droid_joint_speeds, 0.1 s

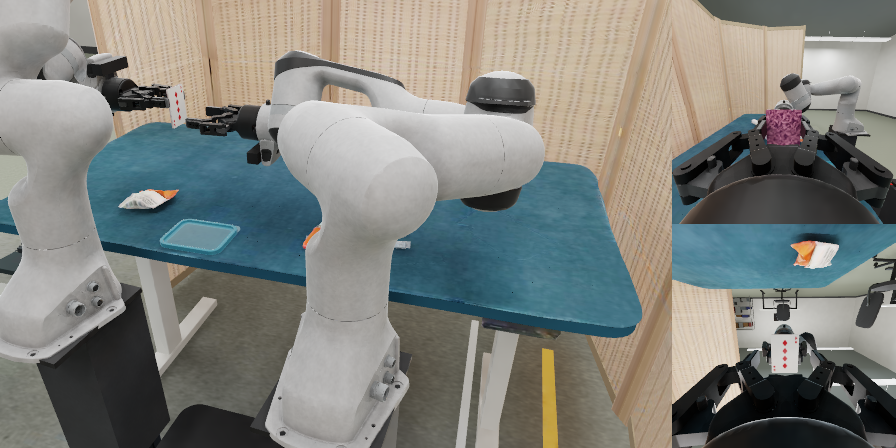R joints -42 98 81 -132 19 177 14, 424 244 207, -5 100 1, -100 -5 1, 80. L joints 12 27 30 -122 -64 60 112, 421 313 242, 5 -100 1, -100 -5 1, 53. Camera -536 -428 576, 82 30 -50, 34 -94 0

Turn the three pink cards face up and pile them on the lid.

[0.27, 0.08, 0.06, 0.16, -0.01, 0.11, -0.01, 0.06, 0.00, 0.00, 0.00, 0.00, 0.00, 0.00, 0.00, 0.38]
